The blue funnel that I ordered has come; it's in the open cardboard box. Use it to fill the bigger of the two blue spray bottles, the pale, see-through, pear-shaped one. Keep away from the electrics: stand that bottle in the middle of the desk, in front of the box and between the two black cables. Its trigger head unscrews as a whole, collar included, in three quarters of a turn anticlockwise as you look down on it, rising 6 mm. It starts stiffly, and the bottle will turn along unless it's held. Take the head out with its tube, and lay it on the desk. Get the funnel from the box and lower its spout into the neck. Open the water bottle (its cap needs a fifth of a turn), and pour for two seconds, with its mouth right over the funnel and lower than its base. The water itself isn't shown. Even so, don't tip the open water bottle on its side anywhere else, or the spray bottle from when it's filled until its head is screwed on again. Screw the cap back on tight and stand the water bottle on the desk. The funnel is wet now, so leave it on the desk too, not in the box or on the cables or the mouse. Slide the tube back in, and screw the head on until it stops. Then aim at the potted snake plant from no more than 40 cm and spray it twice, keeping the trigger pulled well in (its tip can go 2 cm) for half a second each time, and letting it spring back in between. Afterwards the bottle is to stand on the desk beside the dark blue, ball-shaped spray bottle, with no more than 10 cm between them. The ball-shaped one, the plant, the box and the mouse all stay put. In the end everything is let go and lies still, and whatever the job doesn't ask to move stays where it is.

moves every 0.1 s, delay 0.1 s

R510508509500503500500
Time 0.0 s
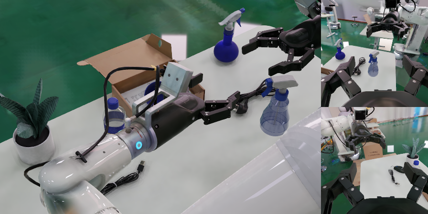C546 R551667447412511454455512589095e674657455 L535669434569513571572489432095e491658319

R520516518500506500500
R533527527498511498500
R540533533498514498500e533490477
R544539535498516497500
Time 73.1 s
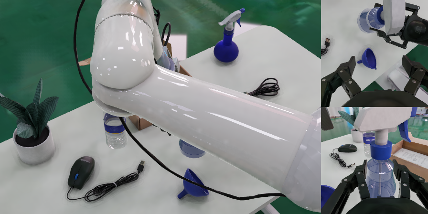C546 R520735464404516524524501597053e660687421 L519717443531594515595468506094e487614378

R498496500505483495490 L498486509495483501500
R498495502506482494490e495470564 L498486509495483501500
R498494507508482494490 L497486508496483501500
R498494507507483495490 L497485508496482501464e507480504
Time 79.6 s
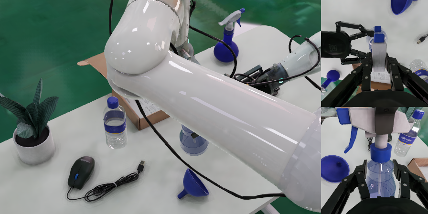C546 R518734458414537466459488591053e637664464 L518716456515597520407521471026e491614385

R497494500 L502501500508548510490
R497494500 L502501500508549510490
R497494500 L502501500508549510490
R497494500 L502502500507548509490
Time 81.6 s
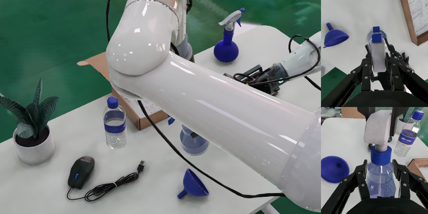C546 R518734458413537466459488591053e637664464 L519716456515597520494480598027e492615386

R497496500
R497496500
R497496500 L501501499500500499528
R497496500 L501501499500500499528
R497496500 L500501500500500500524
R499498500 L498500501500500500507
L498500501
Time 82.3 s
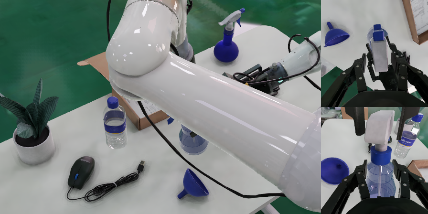C546 R517733458413536466459488591053e636664464 L520716456516597520495481598053e492615386

L498499501
L499499502
L498499502
L498499502
L498499502
L497490500
L495482498
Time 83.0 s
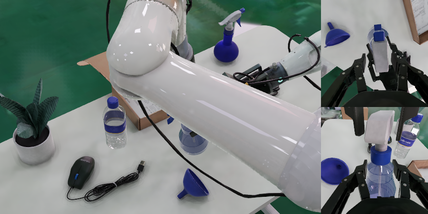C546 R517732458413536466459488591053e636664464 L520716455517597519495481598054e492614386

L493473497
L492468496
L490475496500479490535
L489485495499458480535e476500460
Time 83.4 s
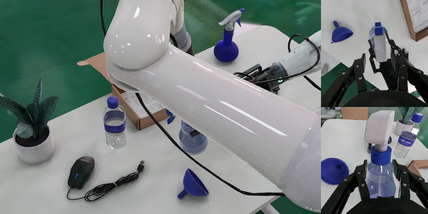C546 R517732458413536466459488591053e637663464 L519706453518596520489482598059e490610383

R496494499499501500490 L485492492497452475524e473508452
R492487498498502500490 L485491492497453474507
R480490497495503499490 L485491492495454472500
R471497497493505498490 L485492490494455471500
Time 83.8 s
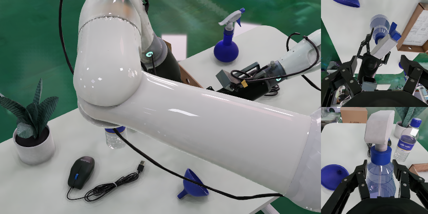C546 R514729457413535466461491592053e637663465 L515701451535588533428503570089e481613366

R463497491492506499490 L485493491493455469500
R462496487491506500490 L485493491493457468500
R468500490492505499490 L484494490492458466500
R474501490494503499490 L485494490491460465500
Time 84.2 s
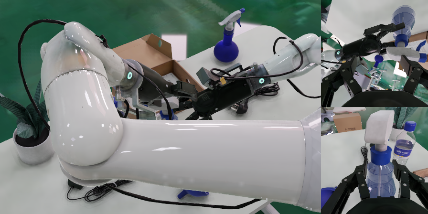C546 R499728455410532471470504595053e632664463 L511697448547571552415552506089e477621345

R486500494497502499490 L485494489491461463500
R495499496 L485494489491463462500
L483500489490465460500
R501503501 L484503490490466459500
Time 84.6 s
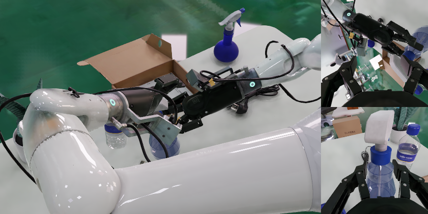C546 R495727454410532471472507596053e629665463 L508693445550554568457583466089e478628329

R501502500 L484513492489467458500
R501502500 L484520493489468457500e513523472
R501502499 L484529494488469456500e513526478
L487537493488471455500
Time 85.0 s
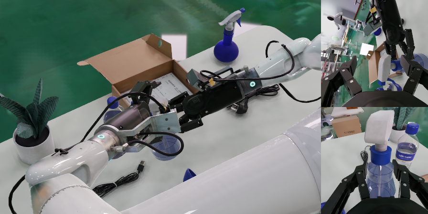C546 R496728454410532472472507596053e629665463 L502695445542535584531581451089e482636317

L488539494490472454500
L487537496491473454500
L489538496493474453500
L489536497495474453500
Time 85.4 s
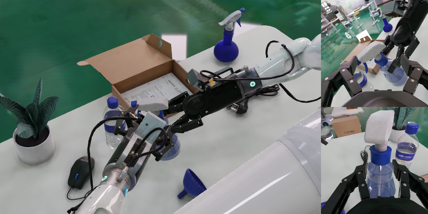C546 R496728454410532472472507596053e629665463 L496707444526523594589533468089e487646313

L493532496496479459500
L495526497498484467500
L497514499499491483500
L501507499500497495500
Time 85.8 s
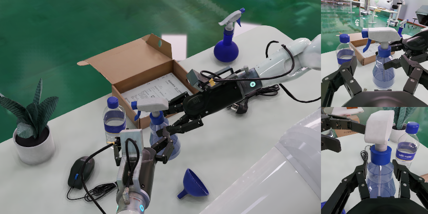C546 R496728454410532472472507596053e629665463 L492717444509517598598482494089e493656311

L500502499
L499502499
L499501499
L499501499
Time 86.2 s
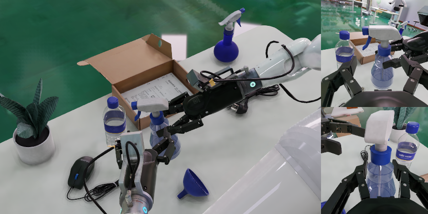C546 R496728454410533472472507596053e629665463 L492717444508517598598479495089e494658312

L499501499
L499501499
L499502499
L499502499
L499502499
L499502499
L499502499
L499503508499500501500
L499504517498499501500
L501502525499498501500
L500503529
L501504528
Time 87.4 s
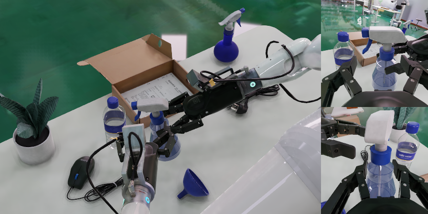C546 R496728454410533472472507596053e629665463 L492719451506518598598480497089e494659314

L501503526
L501502515500500500485
L501501506500500500485
L502502500499500500479
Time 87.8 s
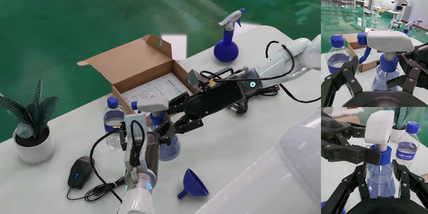C546 R496728454410533472472507596053e629665463 L493720459506518598598480498076e494663319

L504500500499500500487
L504499499500499500474
L503499499500499500479
L501501499500500500486
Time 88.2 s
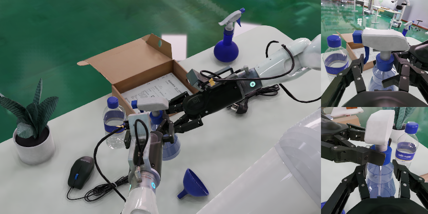C546 R496728454410532472473507596053e629665463 L495719459506518598598480498059e495663319

L499501499500500500490
L499501500499500500490
L499500500499500500490
hold
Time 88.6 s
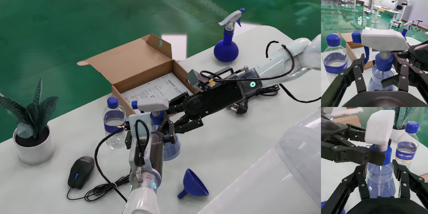C546 R496728454410533472472507596053e629665463 L495719459506519598598480498058e495663318

hold
hold
hold
L496501500500500500514
L494501500500500500513
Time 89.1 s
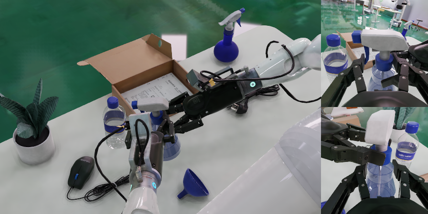C546 R496728454410533472472507596053e629665463 L495719459506519598598479498059e494663318

L492502501500500501527
L494502501500500501519
R500500503 L497501500500500500511
R500500503
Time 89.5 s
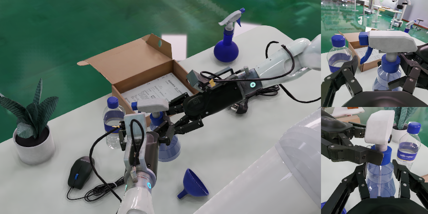C546 R496728453410532471472507596053e629665463 L492720459506519598598480498086e494662319

R500500503
R500501503
R500501503 L501502499500500500487
R500500502 L501501500500500500487
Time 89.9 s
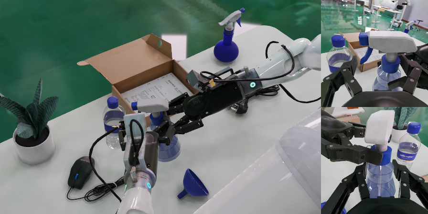C546 R496728453410532471472507596053e629665463 L492720459506518598598480498085e494662320

L504501500500500500480
L505501499500499500487
L505501499500499500474
L504501499499500499479
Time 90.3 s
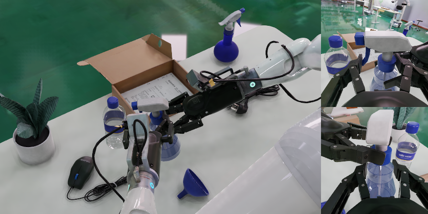C546 R496728454410533472472507596053e629665463 L494719459506518598598480498064e494663319

L501501500499500500486
L499501500500500500489
L499501500500499500489
L499501500500499500489
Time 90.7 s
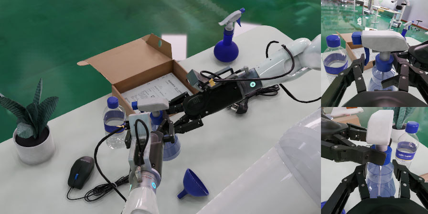C546 R496728454410533472473507596053e629665463 L495719459506518598598480498058e495663319

hold
hold
hold
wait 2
L497502499499500500514
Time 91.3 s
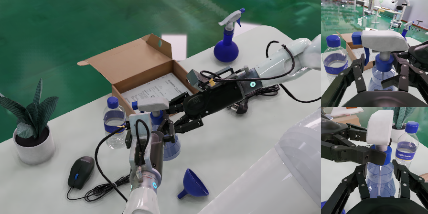C546 R496728454410533472473507596053e629665463 L495719459506518598598480498058e495663318

L494502499499500500512
L492502500500500501527
R499500502 L494502500500500501518
R500501504 L497500493500500500513
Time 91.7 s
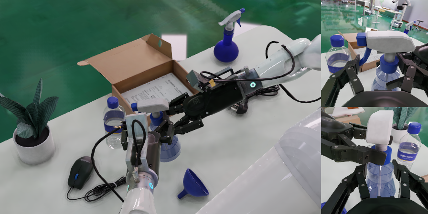C546 R496728453410532471471507596053e629665463 L493720459505518598598480499081e494663319

R500502505 L500496486
R500502506 L500496476
R500502506 L499495470
R500501506 L499497472
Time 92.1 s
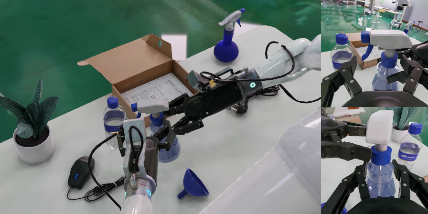C546 R496728452410532470471507595053e629665463 L492718451505518598598479498089e494660315

R500501506 L499498477
R508495518500504502490 L501498488
R516488530500507505490 L501499495
R528485545500511506490
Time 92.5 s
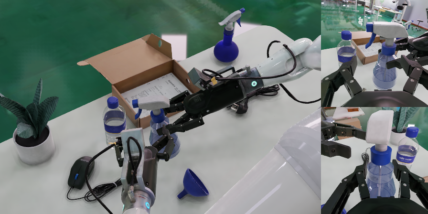C546 R497723457408528474474506596053e634666462 L492718446505518598598480499089e494657310

R535483551499513507490
R538482556500515507490
R539483554501516507490
R539483553501517507490
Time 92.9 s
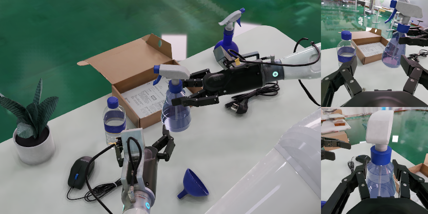C546 R508713474402516489489503599053e646668459 L491718446505518598598480499089e494657310

R540486554501517506490
R539489554501517505490
R538491554502518504490
R536502555501520502490
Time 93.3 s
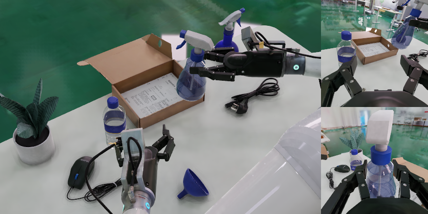C546 R522703495401505513513500599053e659671452 L492717446505518598598480499089e494657310

R535514556499521500490
R532527554497520497490
R527530551497520496490
R526532552496520495490e491520476
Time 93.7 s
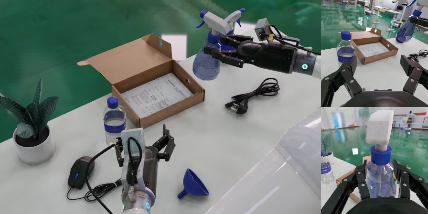C546 R537708521410505544544498590053e663677442 L492717446505518598598480498089e494657310

R525533550495519495490
R520529540496516495490
R516524532496513496490
R508513517497507498490
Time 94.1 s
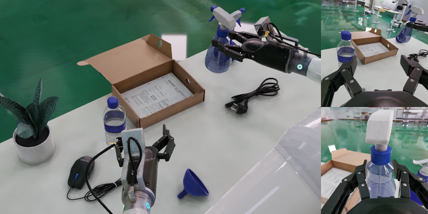C546 R546717539423512563564499577053e659682436 L492717446505518598598480498089e494657310

R502507505
R501502502
R502502502
R503502502
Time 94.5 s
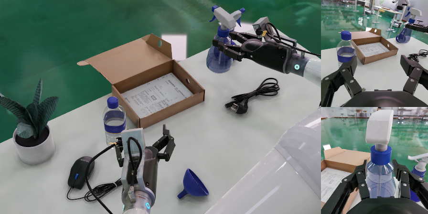C546 R546719540424513564565500576053e657684435 L492717446505518598598480498089e494657310

R503502502
R503503503
R503504503
R503504503
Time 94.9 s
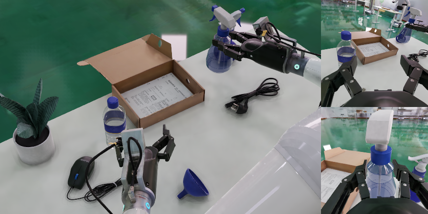C546 R546718540424513564565500576053e657684435 L492717446505518598598480498089e494657310

R503503502
R502502502
R502502502
R502502502
R503512502
R503521502
R502532500
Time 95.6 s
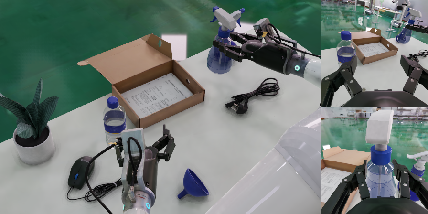C546 R547721540425514565565500576053e655684435 L492717446505518598598480498089e494657310

R500534500499500500490
R499527500
R496514501
R497505501
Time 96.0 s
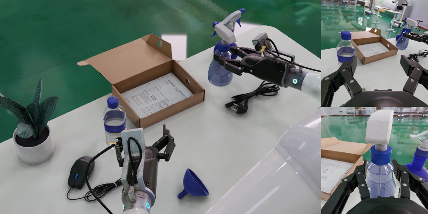C546 R547734540425515565565501576053e648685436 L492717446505518598598480498089e494657310

R499503500
R500503500500500499528
R501503500500500499528
R501503500500500499525
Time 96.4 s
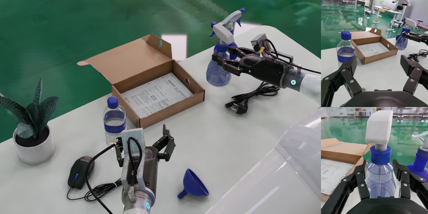C546 R546734540425514564565501576063e646686437 L492717446505518598598480498089e494657310

R502504500500500499508
R502505500
R502506501
R502505500
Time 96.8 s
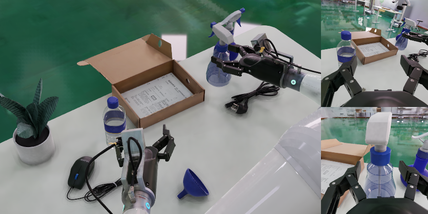C546 R546733540425513564565501576079e646686437 L492717446505518598598480498089e494657310

R502504500
R503505500
R504507501
R511506494
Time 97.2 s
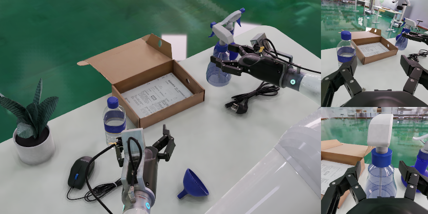C546 R546733540424513564565501576079e646686437 L492717446505518598598480498089e494657310

R519504488
R530505481499501497500
R536504477499501497500
R537500475498500497500
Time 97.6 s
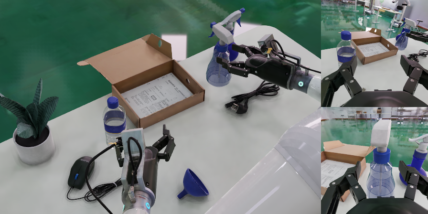C546 R551729534424512564565501576079e655686431 L492717446505518598598480498089e494657310

R537498476498500497500
R531497481
R526501483499501497500
R516503491
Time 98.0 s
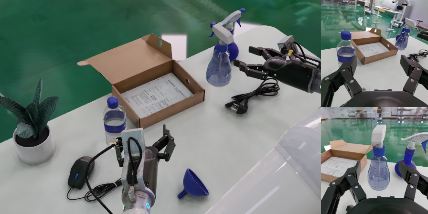C546 R562724526424513564565501576079e669683423 L492717446505518598598480498089e494657310

R508509496
R504508500
R503506500
R503506500
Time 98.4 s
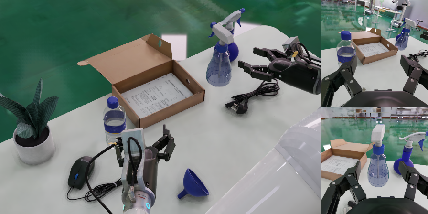C546 R565724524425513564565501576079e672683420 L492717446505518598598480498089e494657310

R503506501
R504506501
R504506501
R504506501
R503506501
R503506501
R503505500
R503505500
R502505500
R502504500
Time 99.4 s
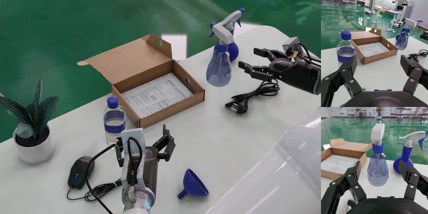C546 R565725524425514564565501576079e672683420 L492717446505518598598480498089e494657310

R502504500
R502504500
R502504500
R502504500
R502504500
R501503500
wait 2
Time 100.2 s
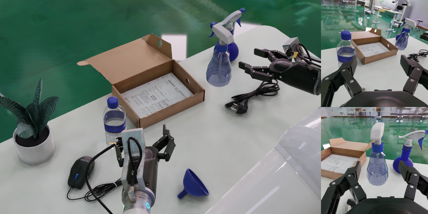C546 R565725524425514565565501576079e672682420 L492717446505518598598480498089e494657310

hold
hold
hold
hold
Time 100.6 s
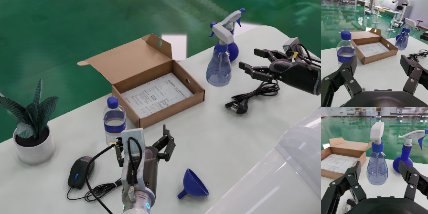C546 R565726524425514565565501576079e672682420 L492717446505518598598480498089e494657310

hold
hold
hold
hold
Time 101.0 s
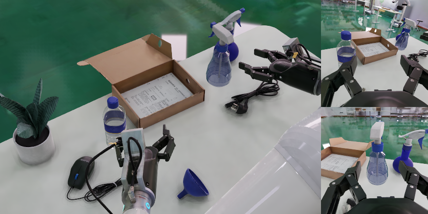C546 R565726524425515565565501576079e672682420 L492717446505518598598480498089e494657310

hold
hold
hold
hold
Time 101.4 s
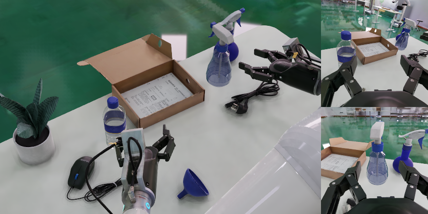C546 R565726524425515565565501576079e672682420 L492717446505518598598480498089e494657310

done
